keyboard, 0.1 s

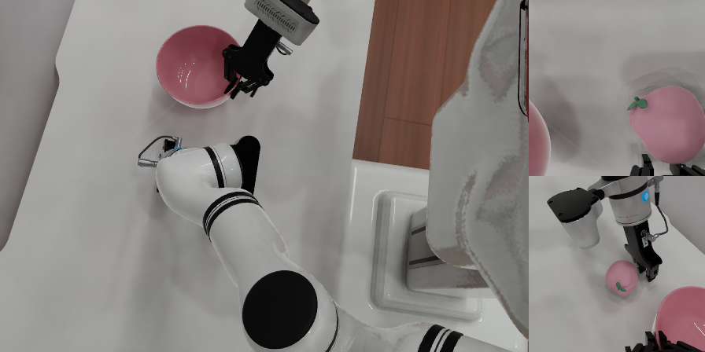R -54 699 331, -50 73 -46, -81 -21 54, 5. L -179 767 219, -36 89 29, -16 24 -96, 25. Camera 792, 0 97 25, 100 0 0

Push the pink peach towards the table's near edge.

R> d8 r1 s2 q1 x5 L> s1 x1
